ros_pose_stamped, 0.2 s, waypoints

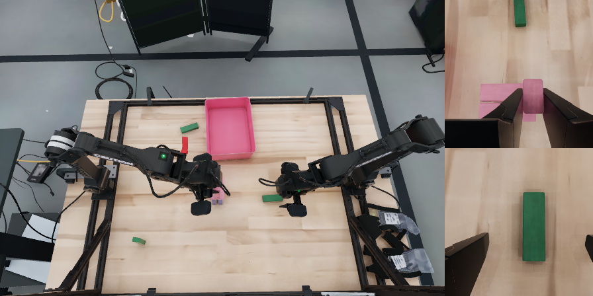R -50 -184 52, -2 47 -88, 100 5 0, 79. L -60 44 166, -1 -55 -83, -100 1 0, 14. Camera -321 16 1036, 42 0 -91, -2 -100 -1
right_pose: {position: {x: -0.0503, y: -0.1838, z: 0.0518}, orientation: {x: -0.670, y: -0.702, z: -0.166, w: 0.175}}
right_gripper: {position: 0.0794}
left_pose: {position: {x: -0.0604, y: 0.0439, z: 0.1659}, orientation: {x: 0.673, y: -0.682, z: 0.202, w: 0.206}}
left_gripper: {position: 0.0138}

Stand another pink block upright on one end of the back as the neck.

right_pose: {position: {x: -0.0503, y: -0.1838, z: 0.0519}, orientation: {x: -0.670, y: -0.702, z: -0.166, w: 0.175}}
right_gripper: {position: 0.0798}
left_pose: {position: {x: -0.0603, y: 0.0450, z: 0.1638}, orientation: {x: 0.672, y: -0.682, z: 0.201, w: 0.207}}
left_gripper: {position: 0.0000}
